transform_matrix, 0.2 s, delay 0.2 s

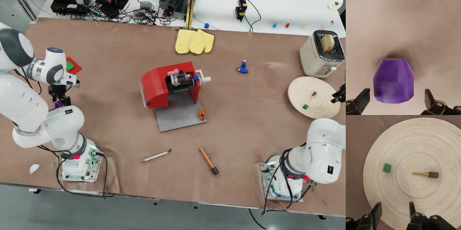R 378 -810 138, -4 25 -97, 89 -44 -15, 44. L 238 710 51, -39 25 -89, -50 -87 -2, 85. Camera -283 28 1110, 44 3 -90, 9 -100 1
right matrix: 0.459 0.887 -0.042 0.378 0.865 -0.436 0.250 -0.810 0.204 -0.151 -0.967 0.138; gripper: 0.044
left matrix: 0.776 -0.496 -0.390 0.238 -0.431 -0.868 0.247 0.710 -0.461 -0.024 -0.887 0.051; gripper: 0.085

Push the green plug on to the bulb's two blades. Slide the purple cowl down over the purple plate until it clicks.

right matrix: 0.111 0.992 -0.062 0.414 0.981 -0.099 0.170 -0.809 0.162 -0.079 -0.984 0.122
left matrix: 0.773 -0.493 -0.399 0.250 -0.428 -0.870 0.246 0.711 -0.469 -0.020 -0.883 0.041
